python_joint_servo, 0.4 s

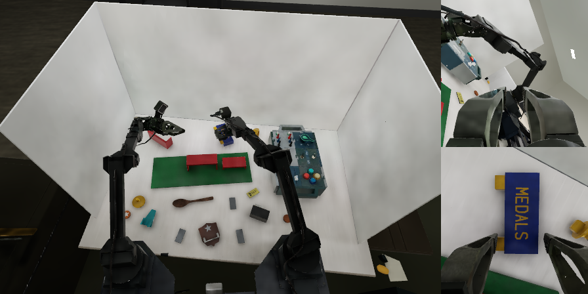R joints 17 53 -32 -2 45 1, 607 -90 49, 38 12 -92, 30 -95 0, 65. L joints 2 63 -41 -91 116 48, 492 117 251, -37 -91 17, -39 32 86, 20. Camera -167 -8 1059, 57 -4 -82, -6 -100 1
right.servo_j([0.301, 0.929, -0.566, -0.029, 0.782, 0.021])
right.gripper.move(0.065)
left.servo_j([0.038, 1.097, -0.722, -1.592, 2.032, 0.829])
left.gripper.move(0.020)

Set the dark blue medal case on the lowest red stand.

right.servo_j([0.293, 0.927, -0.581, -0.024, 0.775, 0.016])
right.gripper.move(0.066)
